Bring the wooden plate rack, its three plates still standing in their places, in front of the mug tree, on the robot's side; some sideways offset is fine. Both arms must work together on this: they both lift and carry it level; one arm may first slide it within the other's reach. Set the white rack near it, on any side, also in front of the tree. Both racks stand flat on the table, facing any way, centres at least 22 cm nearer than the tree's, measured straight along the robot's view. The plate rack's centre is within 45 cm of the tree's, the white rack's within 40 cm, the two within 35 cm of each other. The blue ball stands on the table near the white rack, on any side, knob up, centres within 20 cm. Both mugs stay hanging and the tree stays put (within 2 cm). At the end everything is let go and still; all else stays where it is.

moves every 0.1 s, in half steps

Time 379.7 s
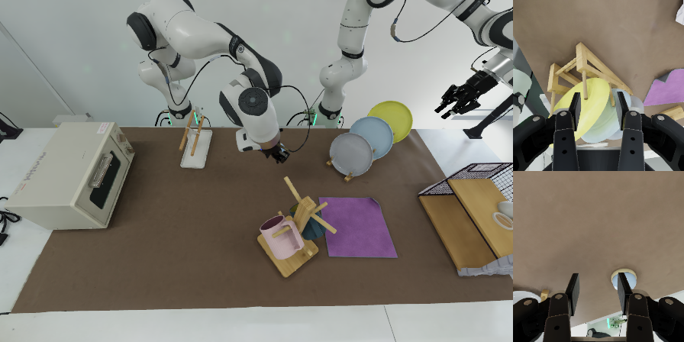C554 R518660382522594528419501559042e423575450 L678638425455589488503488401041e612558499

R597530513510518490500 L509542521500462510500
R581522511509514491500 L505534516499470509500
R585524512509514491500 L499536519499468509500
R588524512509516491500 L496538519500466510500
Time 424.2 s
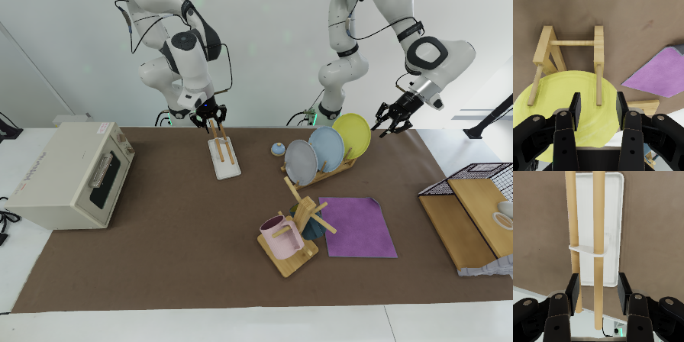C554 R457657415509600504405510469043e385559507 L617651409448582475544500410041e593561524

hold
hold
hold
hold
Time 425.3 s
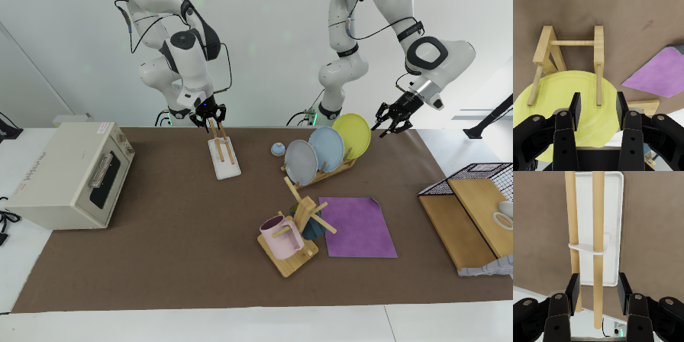C554 R456657415510599503405510469043e385559508 L617651409448582475544500410041e593561524

R505538496
R507544497
R508544496
R511542495
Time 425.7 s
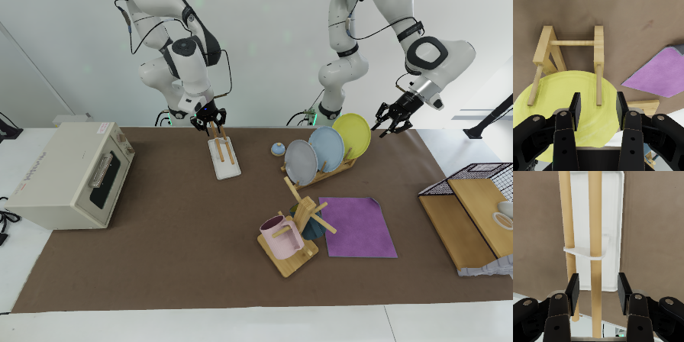C554 R456662415510599502405510470043e385559507 L617651409448582475544500410041e593561524

R512540494
R512532494
R512528497
R512526497
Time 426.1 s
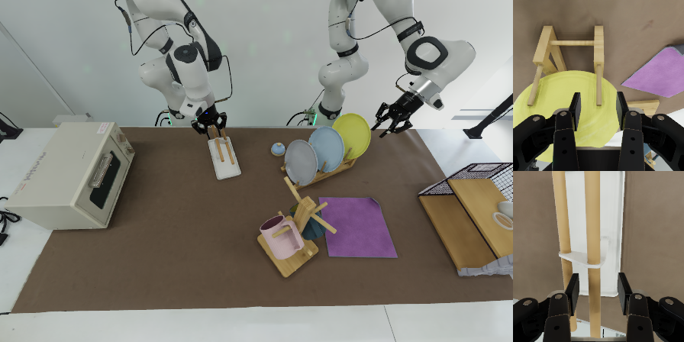C554 R456666415510599503405510470043e387558505 L617651409448582475544500410041e593561524

R512526497
R511526498
R511524498
R511518498
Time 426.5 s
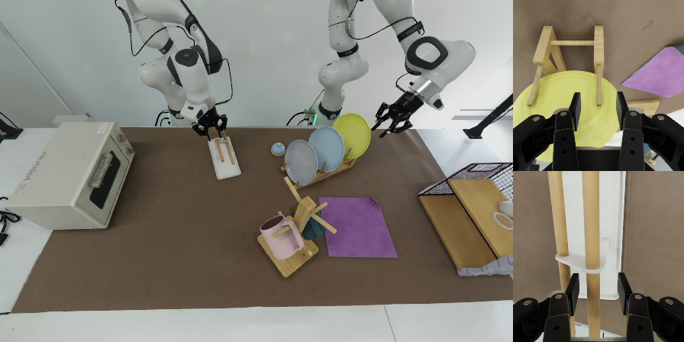C554 R456669415510599503405510470043e388558504 L617651409448582475544500410041e593561524

R511512498
R511508498
R511508498
R511508498
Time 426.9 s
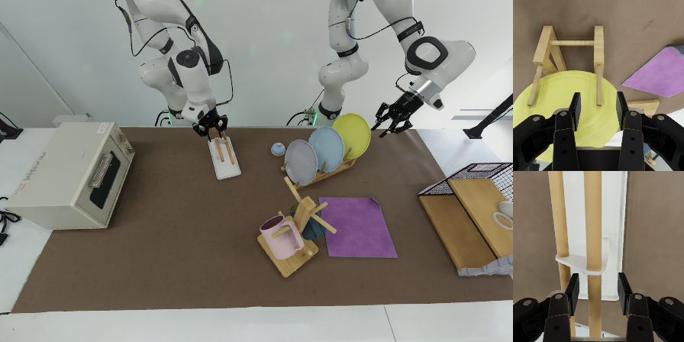C554 R457670415510600503405510470043e388558504 L617651409448582475544500410041e593561524

R510506497
R506502495
R505498494
R504494495
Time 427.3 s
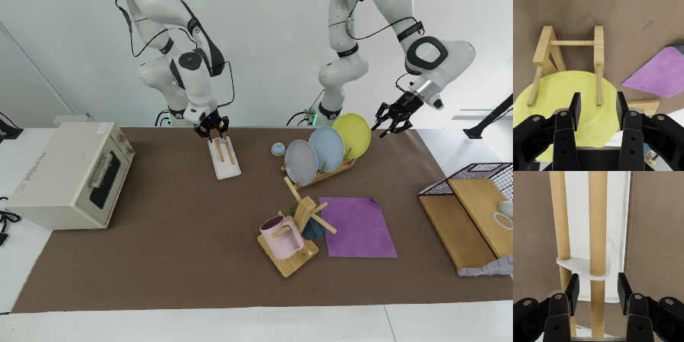C554 R458671415509600503405510469043e389558502 L617651409448582475544500410041e593561524

R502494497
R500496500
hold
R498498503
R498498503
R498498503
R498498503
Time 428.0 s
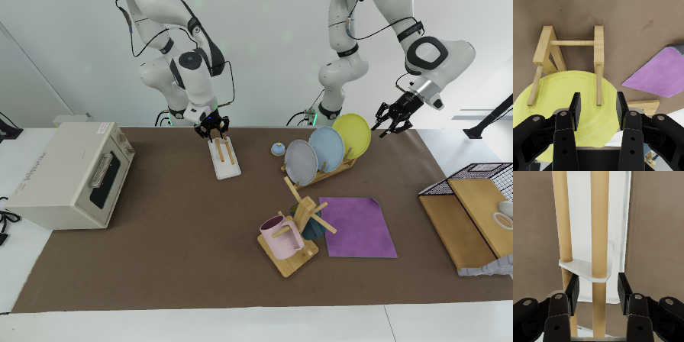C554 R458670415509600503405510469043e389558502 L617651409448582475544500410041e593561524

hold
hold
hold
hold
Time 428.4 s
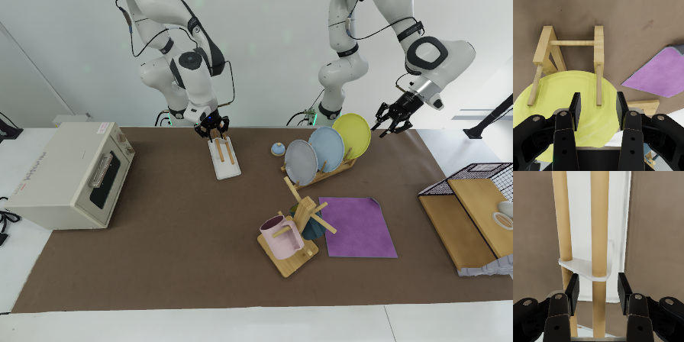C554 R458670415509600503405510469043e389558502 L617651409448582475544500410041e593561524

R498500499498500499460
R498500499498500499460
R498500499498500499460
R498500499498500499473
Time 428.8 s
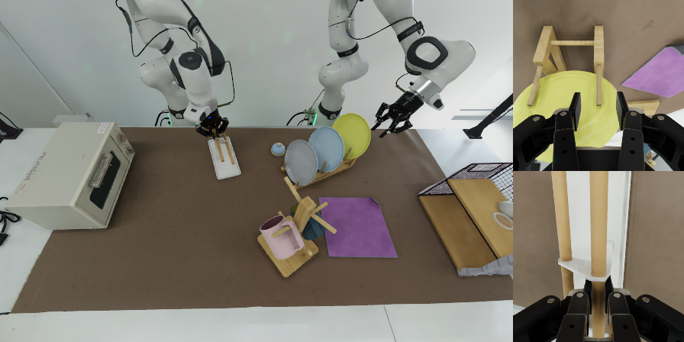C554 R458670415509600503405510469014e389558502 L617651409448582475544500410041e593561524

R498500499498500499487
R498500499498500499487
R498500499498500499487
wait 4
R499482502
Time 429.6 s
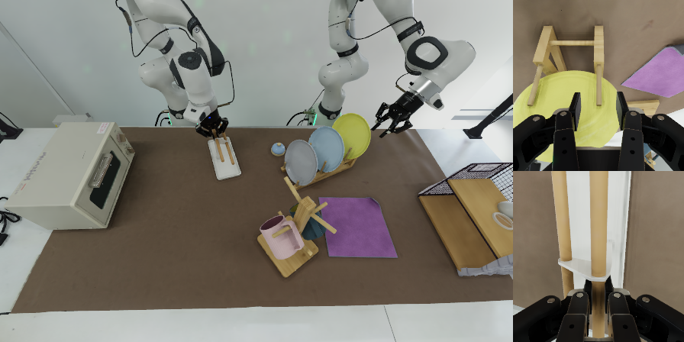C554 R458670414509600503405510469014e389558502 L617651409448582475544500410041e593561524

R498466503
R499466504
R499470504
R498478503
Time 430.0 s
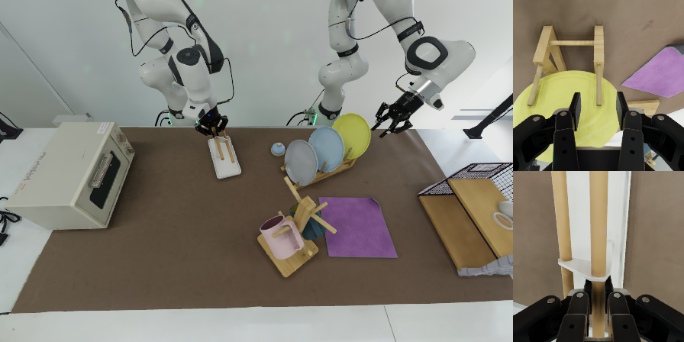C554 R458668414510599502406510469013e388558504 L617651409448582475544500410041e593561524

R498486503
R498490503
R498492503
R499490502
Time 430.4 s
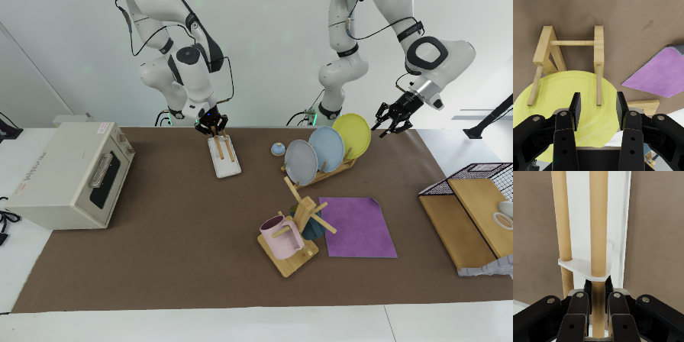C554 R458667415510599503406510469013e388558504 L617651409448582475544500410041e593561524

R500490500
R501494498
R498496499
R498500499
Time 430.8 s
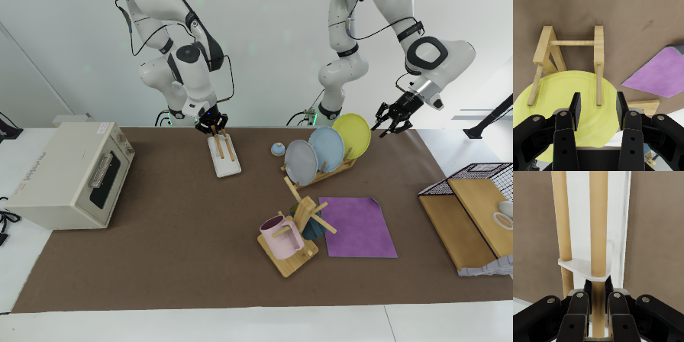C554 R458666415510599503406510468014e388558504 L617651409448582475544500410041e593561524

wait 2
R518502488
R538502481500498500490
R565502468500496500490
R588506457502494501490
R583514461
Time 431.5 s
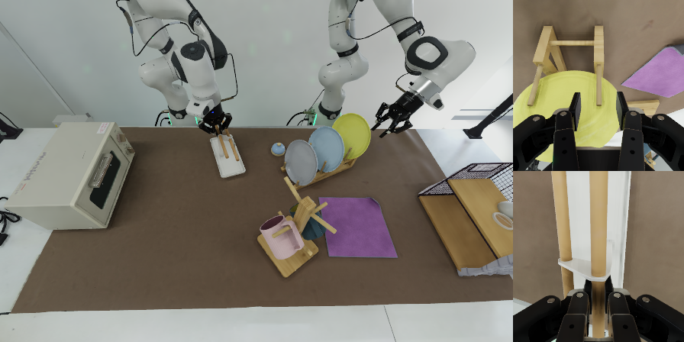C554 R464663412510599501406510466014e390557501 L617651409448582475544500410041e593561524

R590520457503494502490
R596522453504494501490
R581520460
R588518457503496500490
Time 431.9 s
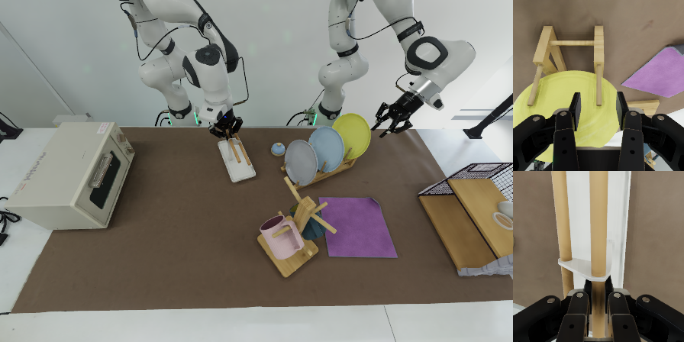C554 R474664407509600502408509463014e398557493 L617651409448582475544500410041e593561524

R589518456503494500490
R581516463
R577518465
R569520469503496500490
